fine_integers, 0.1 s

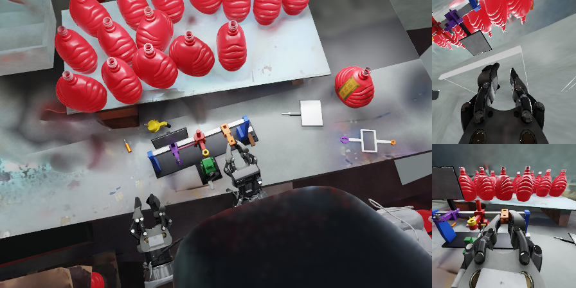R 441 -86 147, 97 11 22, 11 -99 0, 16. L 334 162 235, 99 0 14, -5 94 35, 20. Camera 163 35 1042, 31 -8 -95, -26 -97 0
44123,-8601,14748,-19088,-1138,-23838,1613,33389,16208,23479,2533,14175,2952,2032

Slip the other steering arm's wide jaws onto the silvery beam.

44045,-8521,14762,-19078,-982,-23847,2954,33390,16213,23469,2527,14178,2958,2082
